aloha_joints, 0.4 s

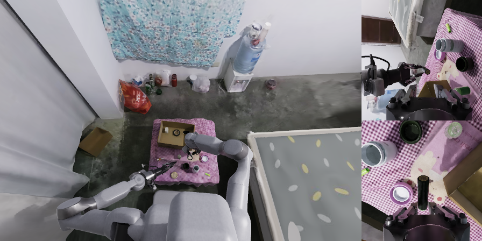R joints 27 79 -103 73 12 -22 -56, 507 -117 110, 8 -26 -96, 77 63 -10, 21. L joints 55 -24 28 -115 48 -1 -6, 364 63 214, 55 -73 -41, -27 31 -91, 35. Camera 78 26 1446, 46 1 -89, 7 -100 2
[0.952, -0.422, 0.495, -2.005, 0.846, -0.015, -0.098, 0.40, 0.464, 1.376, -1.794, 1.272, 0.209, -0.382, -0.978, 0.24]

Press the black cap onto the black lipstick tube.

[0.952, -0.422, 0.495, -2.005, 0.846, -0.015, -0.100, 0.41, 0.335, 1.339, -1.893, 1.163, -0.143, -0.313, -0.738, 0.00]
